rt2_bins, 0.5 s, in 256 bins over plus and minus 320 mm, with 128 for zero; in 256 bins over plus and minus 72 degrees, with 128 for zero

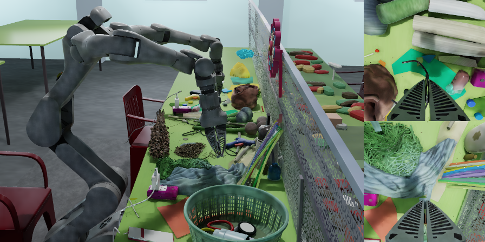R 544 -293 159, 21 -15 -97, 96 19 18, 3. L 507 656 93, 2 23 -97, -98 -21 -7, 7. Camera 546 -1769 827, -9 93 -34, 100 10 0

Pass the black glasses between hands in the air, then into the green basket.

0 138 72 132 132 118 102 255 128 128 128 128 128 128 255
